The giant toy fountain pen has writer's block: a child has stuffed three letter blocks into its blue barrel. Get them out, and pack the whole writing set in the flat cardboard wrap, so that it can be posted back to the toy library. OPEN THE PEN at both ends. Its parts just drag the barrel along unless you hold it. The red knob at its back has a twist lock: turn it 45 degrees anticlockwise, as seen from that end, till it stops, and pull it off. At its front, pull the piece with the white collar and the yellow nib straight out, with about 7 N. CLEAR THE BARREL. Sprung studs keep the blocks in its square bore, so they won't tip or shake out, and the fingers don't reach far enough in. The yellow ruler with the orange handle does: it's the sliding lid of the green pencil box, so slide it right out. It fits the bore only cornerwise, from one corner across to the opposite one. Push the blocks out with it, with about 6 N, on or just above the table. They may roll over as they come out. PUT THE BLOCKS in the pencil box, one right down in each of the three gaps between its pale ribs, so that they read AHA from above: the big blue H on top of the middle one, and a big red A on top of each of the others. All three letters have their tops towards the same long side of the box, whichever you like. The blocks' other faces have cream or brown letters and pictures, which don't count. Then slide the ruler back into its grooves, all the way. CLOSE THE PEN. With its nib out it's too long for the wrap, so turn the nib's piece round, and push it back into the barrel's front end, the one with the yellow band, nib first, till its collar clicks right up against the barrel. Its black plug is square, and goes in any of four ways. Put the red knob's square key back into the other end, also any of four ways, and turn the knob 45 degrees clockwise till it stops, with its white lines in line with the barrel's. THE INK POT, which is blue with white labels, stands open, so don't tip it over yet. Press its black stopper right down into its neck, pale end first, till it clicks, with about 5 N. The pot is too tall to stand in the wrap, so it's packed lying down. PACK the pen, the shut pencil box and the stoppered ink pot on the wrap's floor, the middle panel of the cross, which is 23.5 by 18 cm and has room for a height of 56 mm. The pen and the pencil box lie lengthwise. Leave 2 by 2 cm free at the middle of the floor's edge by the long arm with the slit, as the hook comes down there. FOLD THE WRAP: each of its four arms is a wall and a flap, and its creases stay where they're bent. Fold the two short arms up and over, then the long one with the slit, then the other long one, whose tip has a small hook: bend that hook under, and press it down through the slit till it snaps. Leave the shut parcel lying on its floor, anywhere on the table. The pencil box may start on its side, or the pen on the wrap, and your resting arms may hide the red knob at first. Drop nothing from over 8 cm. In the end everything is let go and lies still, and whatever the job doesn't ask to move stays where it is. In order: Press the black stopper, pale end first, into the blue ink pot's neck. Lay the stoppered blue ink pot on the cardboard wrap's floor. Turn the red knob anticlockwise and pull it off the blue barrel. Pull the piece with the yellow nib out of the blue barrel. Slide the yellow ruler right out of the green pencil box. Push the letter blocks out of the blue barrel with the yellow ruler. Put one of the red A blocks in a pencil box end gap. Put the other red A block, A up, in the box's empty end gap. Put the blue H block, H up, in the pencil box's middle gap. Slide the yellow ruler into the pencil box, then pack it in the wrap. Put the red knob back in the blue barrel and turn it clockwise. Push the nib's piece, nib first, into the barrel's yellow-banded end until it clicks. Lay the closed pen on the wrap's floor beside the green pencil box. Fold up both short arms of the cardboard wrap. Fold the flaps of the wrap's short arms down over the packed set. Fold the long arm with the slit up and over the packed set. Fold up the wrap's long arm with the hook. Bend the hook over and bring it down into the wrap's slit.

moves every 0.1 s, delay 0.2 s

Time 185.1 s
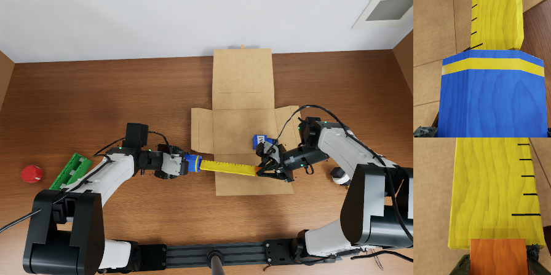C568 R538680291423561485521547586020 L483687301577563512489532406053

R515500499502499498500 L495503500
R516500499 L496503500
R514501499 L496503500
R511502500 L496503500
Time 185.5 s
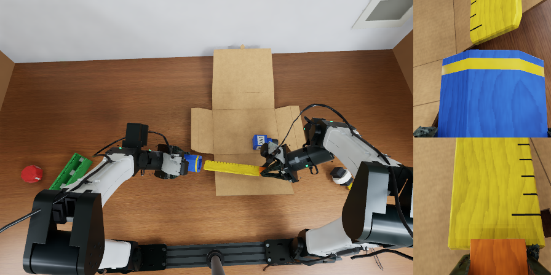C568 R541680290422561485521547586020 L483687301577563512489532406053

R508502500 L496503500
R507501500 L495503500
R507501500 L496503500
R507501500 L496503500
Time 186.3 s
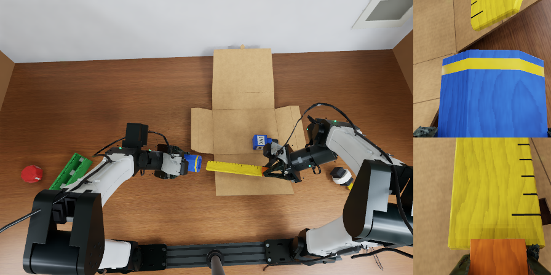C568 R542680290423562486520546587020 L482687301576563513489532406053

R505500500 L497502500
R504501499 L497502500
R504501499 L497502500
R504501499 L497502500
R504501499 L497502499
R504501499 L498502499
R504500499 L498502499
R502500499 L499501499
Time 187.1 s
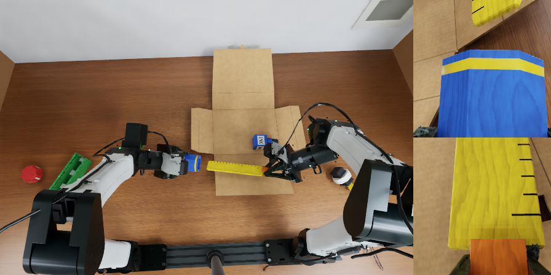C568 R543680290423562486521545587020 L482688301576564513489532406053

L499501499
hold
hold
L499501499
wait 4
R503486502503500500500 L499479503502500501490
R507473504505501499500 L499458508504500501490
R518469515513506497500 L496445508507498501490
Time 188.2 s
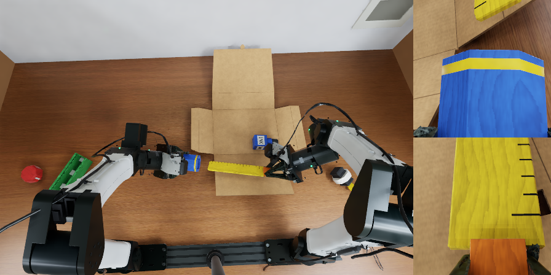C568 R544679290423562484521547586020 L481688300575565511490529405053

R527471523519510495500 L494441507510496500490
R533473525520513496500 L494465493501487500490
R535473525519514497500 L497487487494480500490
R536473525519514497500 L496500481488473500490
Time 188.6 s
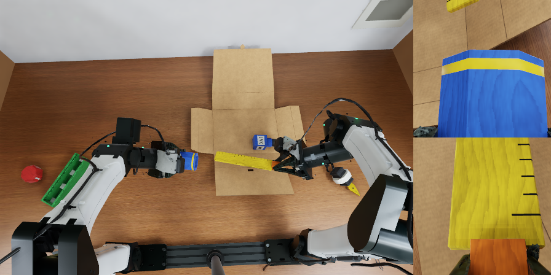C568 R551671295425566501531535588020 L480672299574565517493532406053

R535471526519514497500 L494505478483469499490
R534470526520514497500 L493503478482467499490
R534468527520515497500 L491503478482466499490
R533468525519515498500 L490505479482465500490
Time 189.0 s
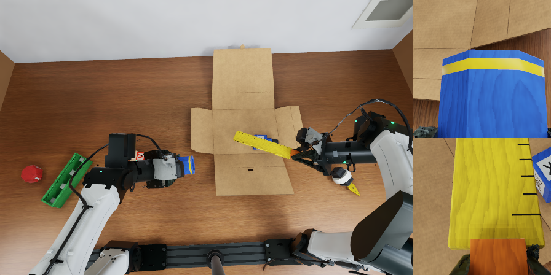C568 R564664302430568524547518586020 L478672292568567530520523405053

R531468524518514499500 L489507481482465500490
R524471519514512500500 L489510484482464500490
R518474516512510501500 L488511487483463500490
R509484510506506503500 L487524488488471500490
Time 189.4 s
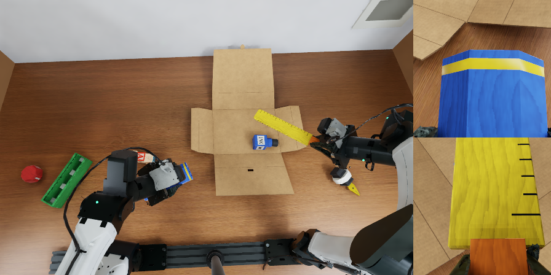C568 R576658309439565545559500581020 L476672285556572539549509413053

R503492505502504504500 L486536490492478501490
R499495504500502504500 L489547493494486502490
R499495503500502504500 L494549496495493503490
R499495503501502504500 L496539498496496502490
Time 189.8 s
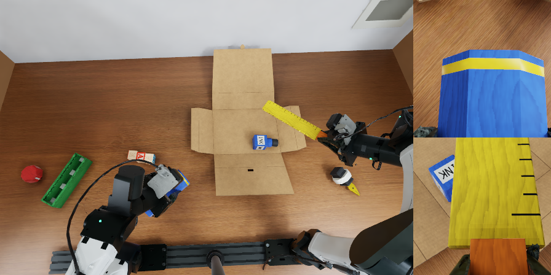C568 R578656311441564550562497578020 L473681280547577544568501427053

R499495504501502503500 L497531497497498502490
R499495504501502504500 L498523498498499502490
R499495503501502504500 L499517500
R499495503501501504500 L499510500
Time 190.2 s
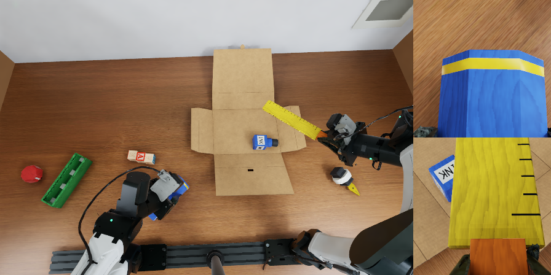C568 R578656311441564550562497578020 L472692280545578543570499428053

R499496503501501503500 L499504499500500501490
R499495504501501503500
R499496504501501503500
R499496504501501503500
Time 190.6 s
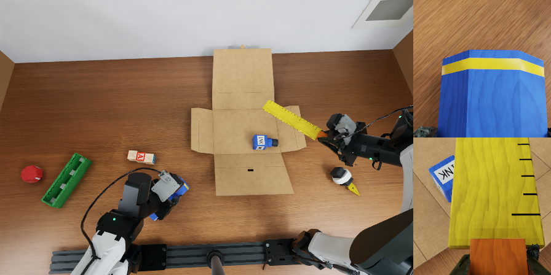C568 R578656311441563550563497578020 L472693280545578543570499429053

R499496504501501503500
R499496503501501503500
R499496503501501503500
R499496503501501503500
R499496503501501503500
R499496503501501503500
R499496503501501503500
R499497503500501503500
R500498502
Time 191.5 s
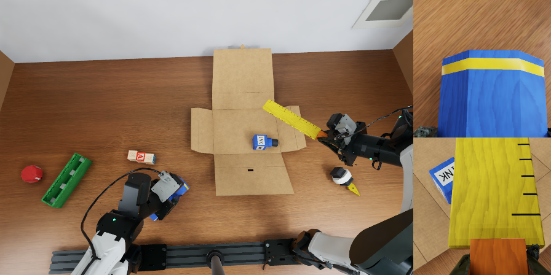C568 R578656311440562550563497578020 L472693280545578543570499429053

hold
hold
hold
hold
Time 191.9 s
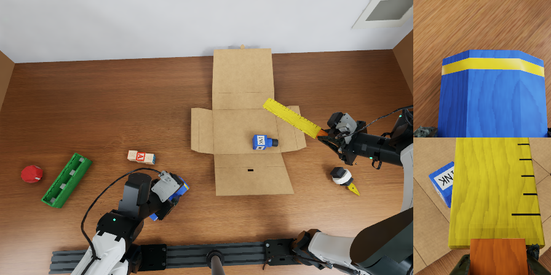C568 R578655311440562550563498578020 L472693280545578543570499429053

hold
hold
hold
L500501500500500500523
L500501500500500500523
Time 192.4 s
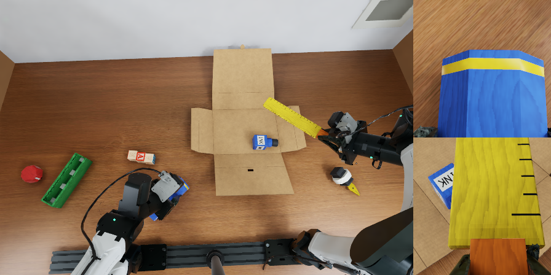C568 R578655312439561551563499577020 L472693280545578543570499429053

L500501500500500500519
hold
hold
L500501498
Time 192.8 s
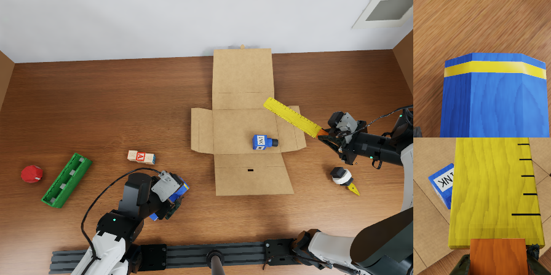C568 R578655312439561551563499577020 L472693280545578544570500429075

L499480500501500500500
L498459502503500499500
L493448512503496500500
L489445522503493501500
L481462526496486502500
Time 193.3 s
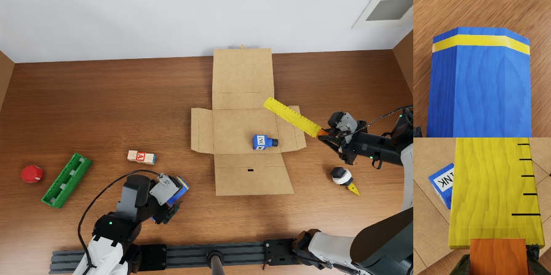C568 R578655312439561551563499577020 L471687278543580542570499429075

L475473530492480503500
L471481533489476504493
L469484534489473504493
L468483535490472505493
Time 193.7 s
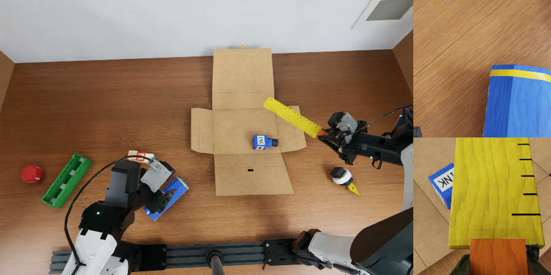C568 R578655312439561551563499577020 L464680285533585540581496441072

L467483535489472505500
L466484534489471505494
L465484535489471505500
L465484534490471506495
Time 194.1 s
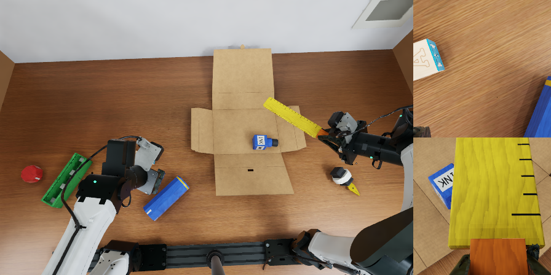C568 R578655312439561551563499577020 L455677294518593533593495464063

L465484534490471506500
L469486530491474505500
L472488527493476505500
L483492515497484503500
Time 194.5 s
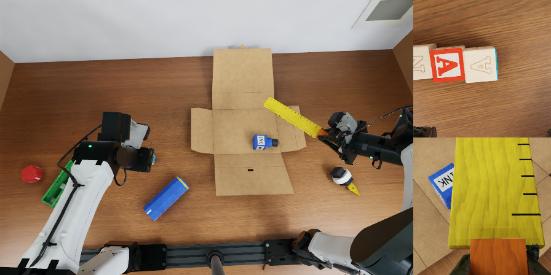C568 R578655312439561551563499577020 L447674303505597523599498489059

L492496506499491501500
L495496502500494500500
L496496502500496500500
L496496502500496500500
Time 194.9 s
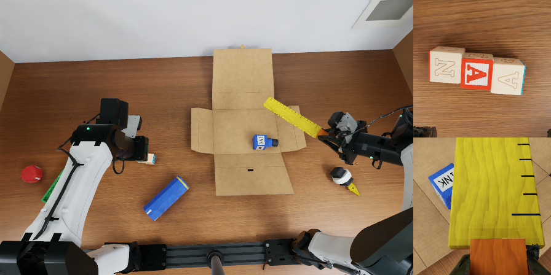C568 R578655312439561551563499577020 L444673306500598520600500499059

L496496502500497500500
L496496502500497500500
L496496502500497500500
L496496502500497500500
L496496502500497500500
L496496503
L497496504
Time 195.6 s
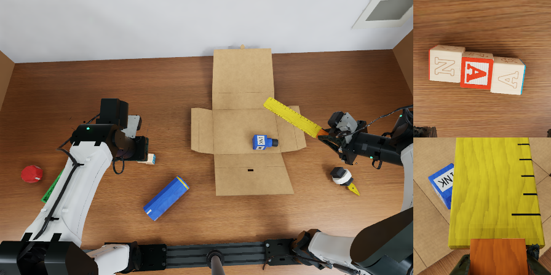C568 R578655312439561551563499577020 L444674306500598519600500500059

L498497503
L499498503
L498498503
L498498503
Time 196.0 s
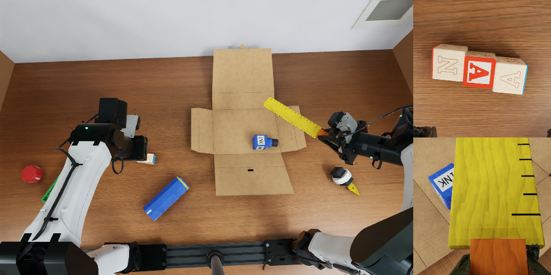C568 R578655312439561551563499577020 L443673306500598519600500502059

L499498503
L499498503
L499498503
L499498503
L499498503
L499499502
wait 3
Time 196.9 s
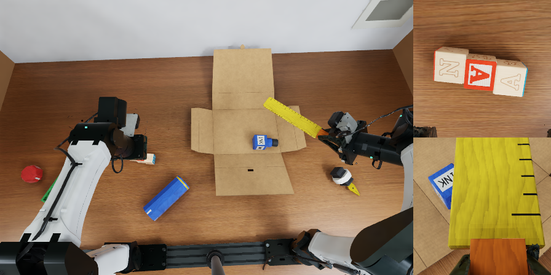C568 R578655312439561551563499577020 L443672307500598520600500502059

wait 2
L500498503499490499500
L500495506498479498500
L499495506498470497500
L499497505498466496500
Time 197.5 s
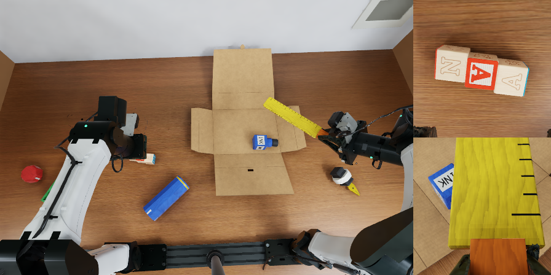C568 R578655312439561551563499577020 L443672307499598518600499510059

L500498503497463496500
L500499503497463496500
L501499503497462496500
L502499502497462496500
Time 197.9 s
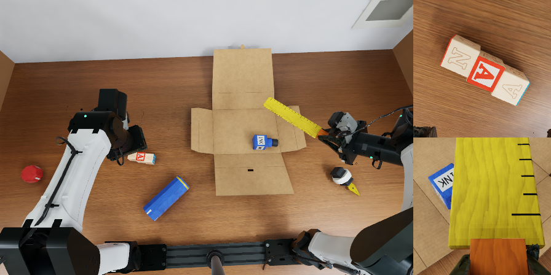C568 R578655312439561551563499577020 L441671309496599513590498544059

L501499502497461495500
L500499502498460494500
L500500502498461494500
L501500501497461494500
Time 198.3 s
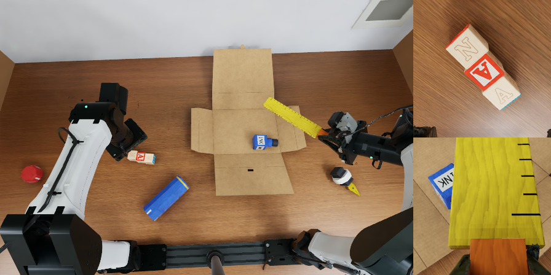C568 R578655312439561551563499577020 L441670310496600508567497574058

L501501501496461494500
L503502501497461493500
L503506504498464493500
L503509505499468494500
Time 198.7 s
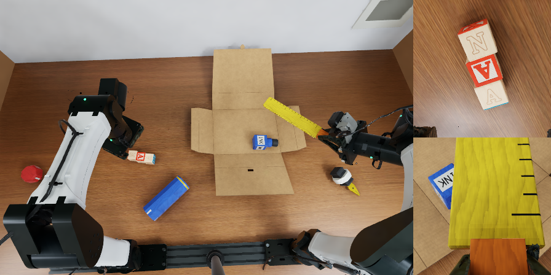C568 R578655312439561551563499577020 L440670310497600503534499594058

L504519499497478495500
L505527492496487496500
L506521491497495497500
L506513488496499498500
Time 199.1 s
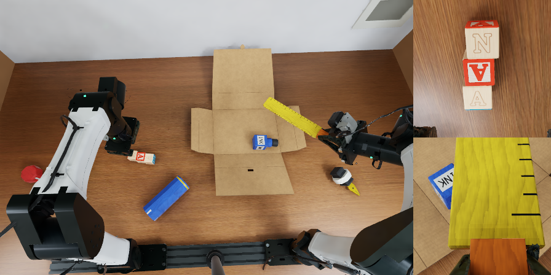C568 R578655312439561551563499577020 L439673312499600502509498600058

L505507492
L505506493
L505506493
L505506493
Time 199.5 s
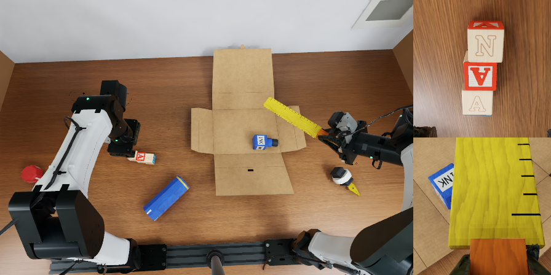C568 R578655312439561551563499577020 L439675310499600500507500600058

L505506493
L505506493
L504506494
L503503496
L502501498
L502501499
L502501499
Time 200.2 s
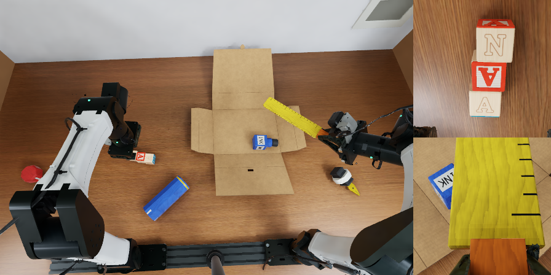C568 R578655312439561551563499577020 L440676309500600498507502600058

hold
hold
hold
hold
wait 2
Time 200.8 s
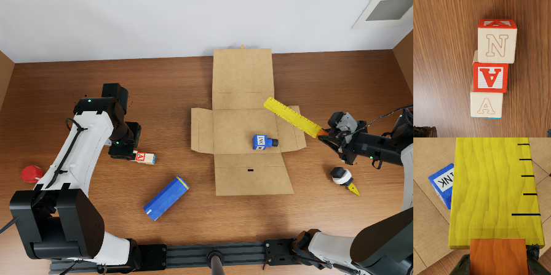C568 R578655312439561551563499577020 L440677308500600498507502600058

L501498500
L501512500
L501527501499500500500
L502535498
L502535498497501500500
L502530496496501500500
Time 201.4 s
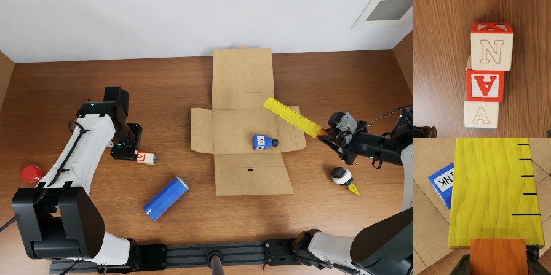C568 R578655312439561551563499577020 L440682310500600501507499600058

L502525496496501500500
L502522497497501500500
L502518497497501500500
L501518496496500500500
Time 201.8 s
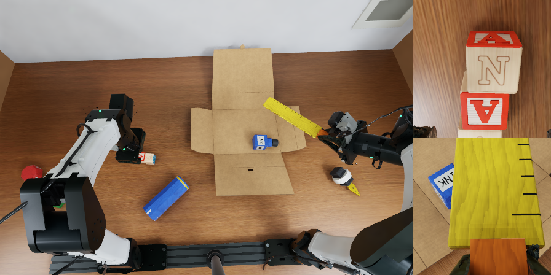C568 R578655312439561551563499577020 L440690310500600501507499600058

L501517498497500500500
L501515498497500500500
L501515496496501500500
L501514497497501500500
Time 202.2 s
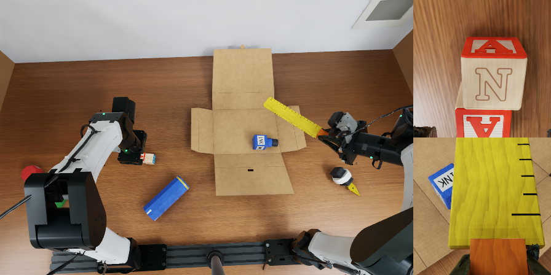C568 R578655312439561551563499577020 L440693309500600500507500600058

L501515497497501500500
L501510497
L501506498498501500500
L501504499
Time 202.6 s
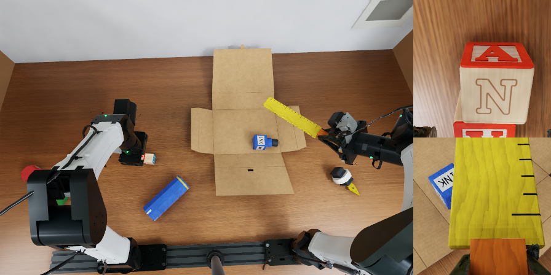C568 R578655312439561551563499577020 L440695309500600500507500600058

L501504499
L501504499
L501504499
L501504499
L501504499
L500504499
L500502499
hold
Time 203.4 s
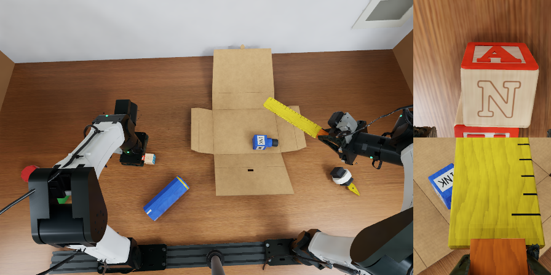C568 R578655312439561551563499577020 L441696309500600499507501600058

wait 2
L500501500500500500495
L500500500500500500495
L500500500500500500490
L500500500500500500490
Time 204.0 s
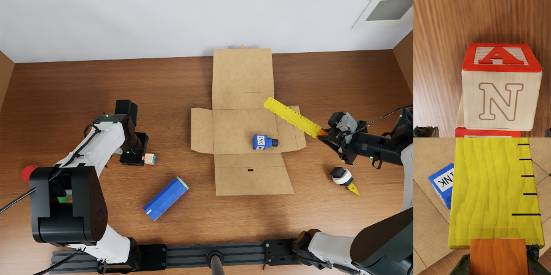C568 R578655312439561551563499577020 L441696309500600499507501600054

L500500500500500500490
L500500500500500500490
L500500500500500500490
L500500500500500500490
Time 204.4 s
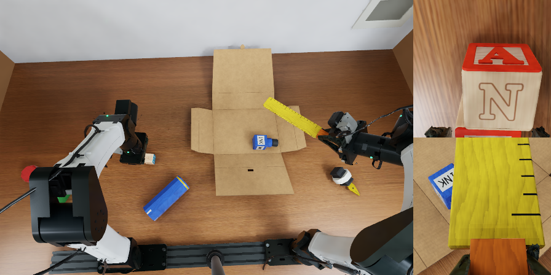C568 R578655312439561551563499577020 L441696309500600499507501600038

L500501500500500500490
L500501500500500500490
L500500500500500500490
L500500500500500500495
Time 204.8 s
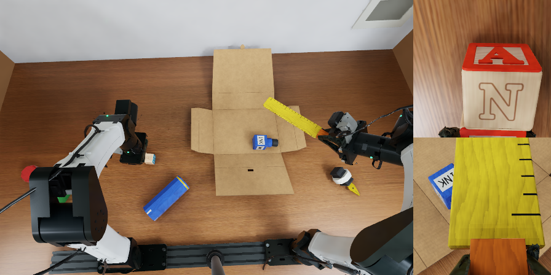C568 R578655312439561551563499577020 L441696309500600499507501600030

L500500500500500500495
L500478504502501501495
L499455509505502501505
L483444510507503501500
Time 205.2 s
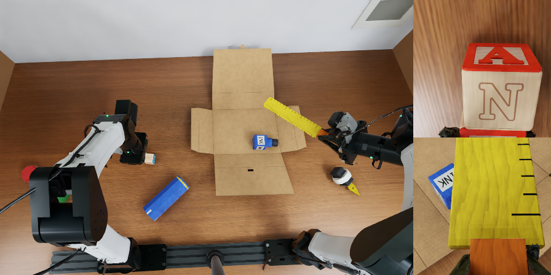C568 R578655312439561551563499577020 L441696308500600497507502600030

L467440512511504501500
L456453505509507501500
L452468500507510501500
L454476499506513501500
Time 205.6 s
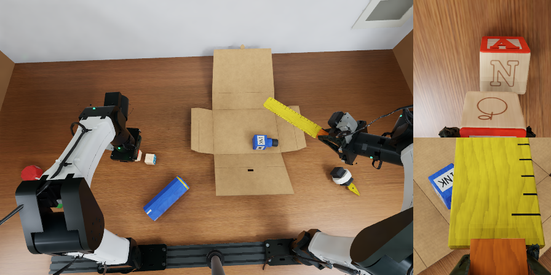C568 R578655312439561551563499577020 L434683307501600498509502600030

L455479497505514501500
L454480498505515501500
L454483497504515501500
L467485500504512502500
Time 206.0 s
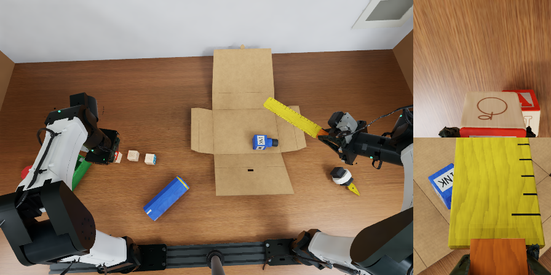C568 R578655312439561551563499577020 L420681304502600498518502598030

L467487499503512502500
L462487497502512502500
L453485495503512502500
L464488498503509502500
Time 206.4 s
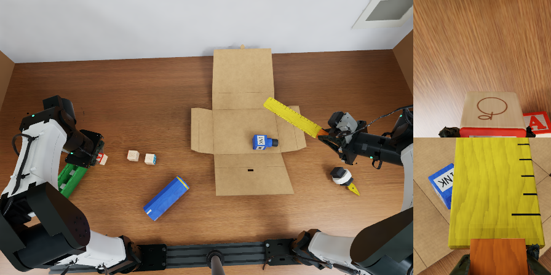C568 R578655312439561551563499577020 L409679302502600499528500596030

L465488498502511502500
L464489497501512502500
L465490498502511502500
L467493499503509503500
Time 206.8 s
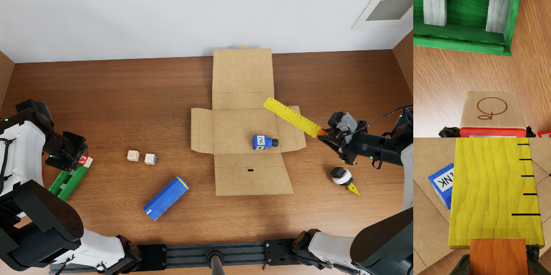C568 R578655312439561551563499577020 L399677300502600499535500594030

L471495502503507503500
L473496503503505503500
L481500502502503502500
L487502502501502502500
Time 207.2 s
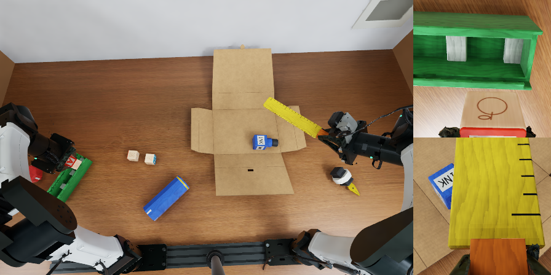C568 R578655312439561551563499577020 L391678299502600499542500591030

L491503502
L492504500
L494505499500500501500
L496508496
